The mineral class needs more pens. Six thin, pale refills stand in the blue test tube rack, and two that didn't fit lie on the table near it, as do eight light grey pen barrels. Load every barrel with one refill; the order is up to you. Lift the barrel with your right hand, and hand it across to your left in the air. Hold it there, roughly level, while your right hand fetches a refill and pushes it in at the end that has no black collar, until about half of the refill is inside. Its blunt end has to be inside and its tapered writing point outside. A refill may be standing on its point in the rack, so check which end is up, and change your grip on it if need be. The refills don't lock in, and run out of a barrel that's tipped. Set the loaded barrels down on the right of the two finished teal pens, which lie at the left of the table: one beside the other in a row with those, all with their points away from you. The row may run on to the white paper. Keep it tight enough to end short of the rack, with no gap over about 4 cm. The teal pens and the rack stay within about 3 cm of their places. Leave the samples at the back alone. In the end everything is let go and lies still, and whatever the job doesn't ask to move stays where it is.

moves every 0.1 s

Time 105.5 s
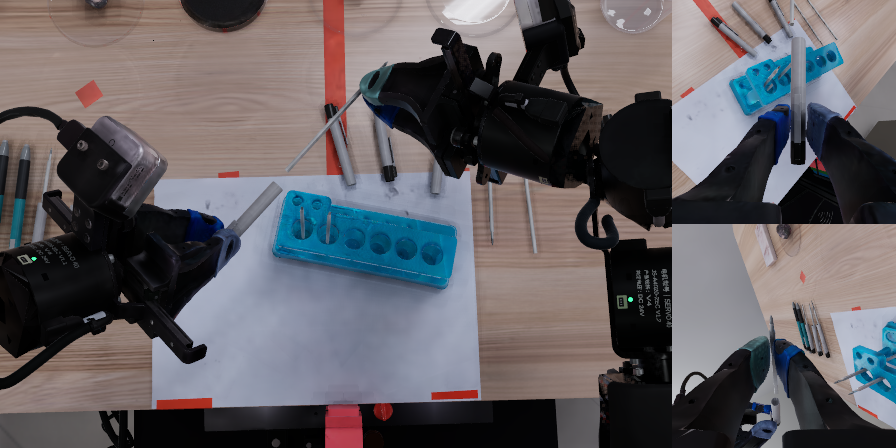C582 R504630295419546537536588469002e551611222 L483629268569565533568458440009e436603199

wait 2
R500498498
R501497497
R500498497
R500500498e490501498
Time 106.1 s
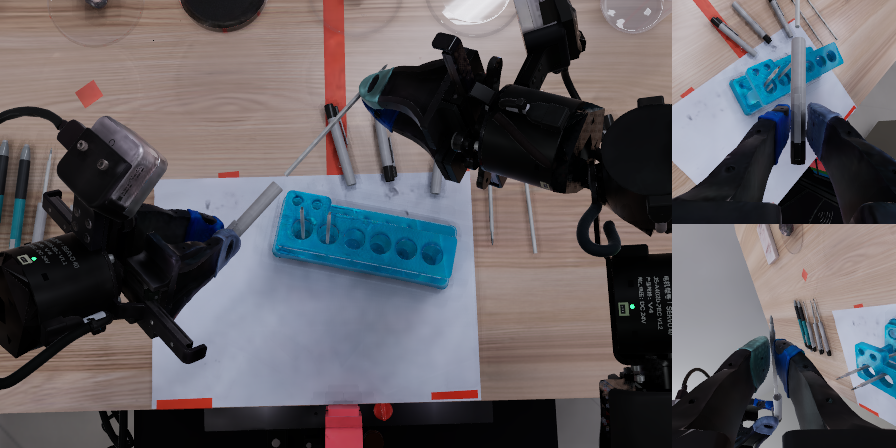C582 R505629294419546537536588470002e551611221 L483629268569565533568458440009e436603199

Re490501499
R498499500
hold
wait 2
R497500498
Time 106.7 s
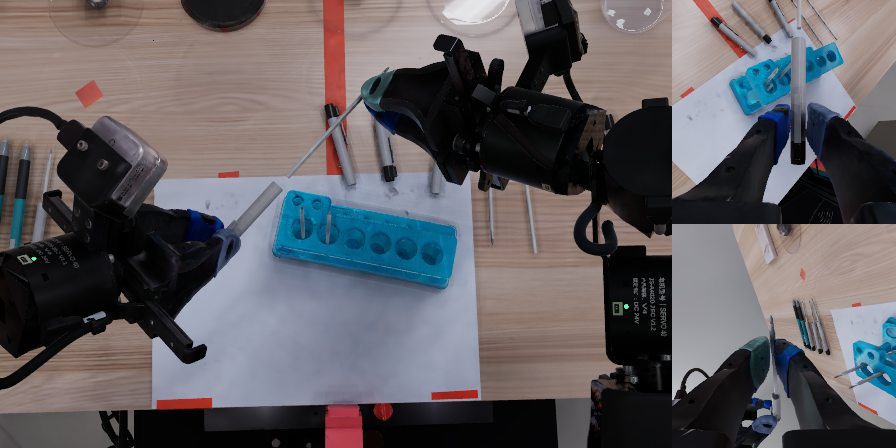C582 R504629293419546537536588469002e549612220 L483629268569565533568458440009e436603199

R495499496
R495500496
R495500496
R495500495
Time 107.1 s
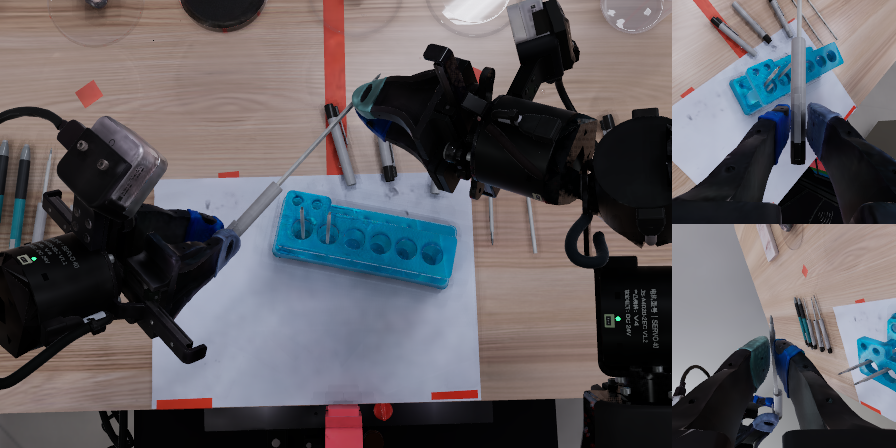C582 R503629292419545537536588470002e548612219 L483629268569565533568458440009e436603199

R495501494
R494501494
R495501495
R498500499
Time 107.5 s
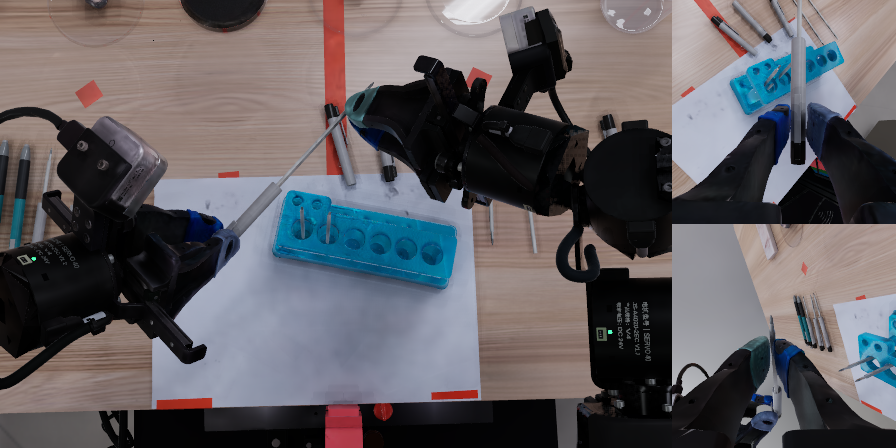C582 R502629291419546537536588470002e547612217 L483630268569565533568458440009e436603199

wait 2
R495500495
R491500491
R486500485
R484500482
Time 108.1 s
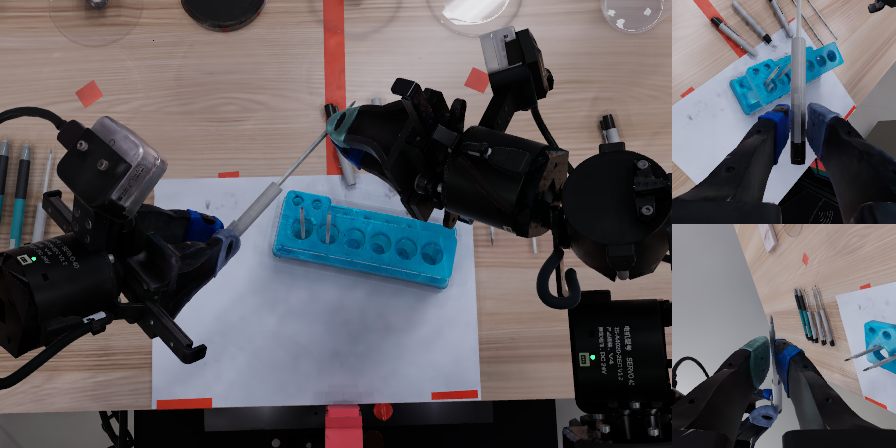C582 R498629286419546537536588469002e546612214 L483629268569565533568458440009e436603199

R485500484
R488500487
R495500494499500500518
R499500498499500500518e506500499
